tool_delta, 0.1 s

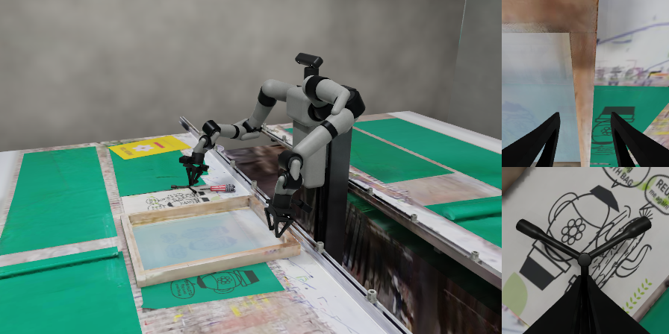R -258 751 1855, -22 89 -39, -88 -1 47, 6. L 80 712 1343, -19 98 -7, 36 0 -93, 50. Camera 818, 0 34 94, 100 0 0

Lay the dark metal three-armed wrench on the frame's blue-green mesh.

R503498499501500499494 L497500499500500500501
